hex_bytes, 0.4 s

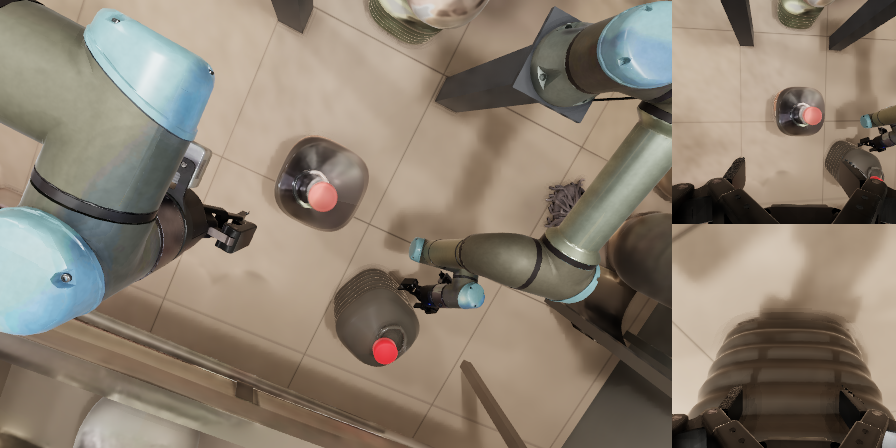R 316 1365 -583, -44 83 -36, 64 1 -77, 88. L -140 543 -96, 10 99 -5, 90 -12 -42, 87. Camera 1531, 4 97 -22, 100 -5 0

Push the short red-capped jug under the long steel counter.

74A8397DC80E7D283C000800800800800800800019
